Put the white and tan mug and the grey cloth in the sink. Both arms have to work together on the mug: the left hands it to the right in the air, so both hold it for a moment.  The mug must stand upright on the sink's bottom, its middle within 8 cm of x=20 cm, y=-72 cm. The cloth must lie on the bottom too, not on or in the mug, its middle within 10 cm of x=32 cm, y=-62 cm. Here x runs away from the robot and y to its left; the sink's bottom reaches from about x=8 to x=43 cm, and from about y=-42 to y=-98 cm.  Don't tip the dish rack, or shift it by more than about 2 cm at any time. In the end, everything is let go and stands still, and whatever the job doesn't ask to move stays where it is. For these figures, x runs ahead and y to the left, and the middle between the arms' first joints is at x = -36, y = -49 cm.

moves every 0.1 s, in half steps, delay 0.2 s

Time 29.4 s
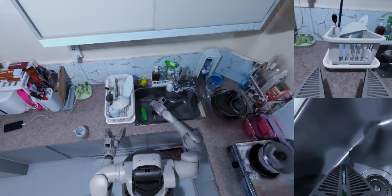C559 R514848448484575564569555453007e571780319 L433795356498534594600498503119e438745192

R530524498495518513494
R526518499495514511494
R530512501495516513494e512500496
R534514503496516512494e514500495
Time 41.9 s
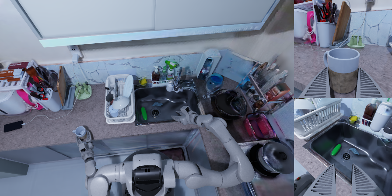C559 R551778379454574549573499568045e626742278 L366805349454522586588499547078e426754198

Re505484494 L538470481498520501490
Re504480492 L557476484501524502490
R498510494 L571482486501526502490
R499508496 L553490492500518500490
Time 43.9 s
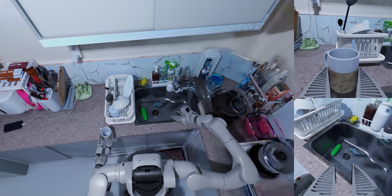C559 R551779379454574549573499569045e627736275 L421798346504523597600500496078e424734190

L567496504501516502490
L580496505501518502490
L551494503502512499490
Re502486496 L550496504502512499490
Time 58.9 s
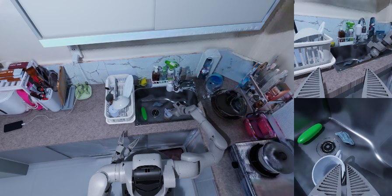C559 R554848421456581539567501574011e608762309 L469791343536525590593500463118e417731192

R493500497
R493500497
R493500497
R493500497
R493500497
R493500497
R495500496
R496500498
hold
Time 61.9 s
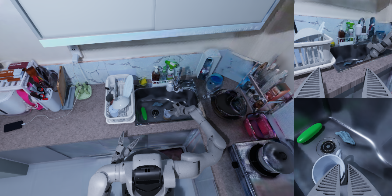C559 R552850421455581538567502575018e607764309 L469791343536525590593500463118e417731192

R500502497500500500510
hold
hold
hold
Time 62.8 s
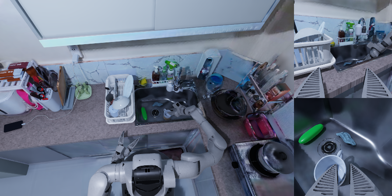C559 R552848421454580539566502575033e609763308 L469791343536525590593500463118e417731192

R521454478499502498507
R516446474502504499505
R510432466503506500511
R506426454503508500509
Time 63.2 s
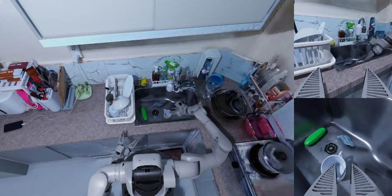C559 R555838418454579539567502574040e614757305 L469791343536525590593500463118e417731192

R502418447503510500513e535458448
R497416441502510499510e532450448
R490434421497512500513
R492436423497510500509
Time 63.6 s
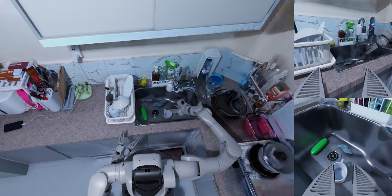C559 R555816413454575547572500570053e621747297 L469791343536525590593500463118e417731192

R488438420497510500513
R487438409496512501510e484572464
R491472433494508502506e487562478
R496498473
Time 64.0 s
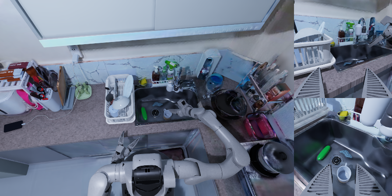C559 R552797403458573553577498564068e625741289 L469791343536525590593500463118e417731192

hold
hold
hold
hold
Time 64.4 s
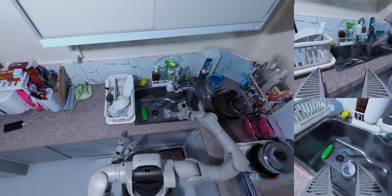C559 R551795397458574552578500563070e623747287 L469791343536525590593500463118e417731192

hold
hold
hold
hold
hold
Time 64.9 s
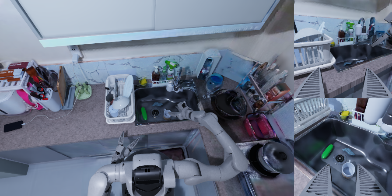C559 R551795397458574552578500563070e623747287 L469791343536525590593500463118e417731192

hold
hold
hold
hold
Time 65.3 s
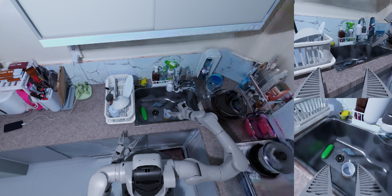C559 R551795397458574552578500563070e623747287 L469791343536525590593500463118e417731192

done
